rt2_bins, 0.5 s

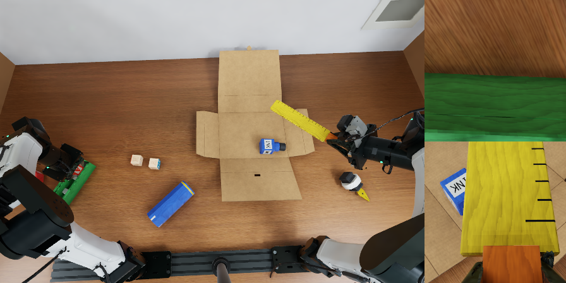R 300 -313 192, 52 59 -62, 76 -65 1, 20. L 289 455 41, 0 1 -100, 89 -46 0, 30. Camera 68 20 797, 37 -1 -93, -4 -100 -1

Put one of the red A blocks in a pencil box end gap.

0 128 128 128 128 128 128 215 128 128 128 128 128 128 146
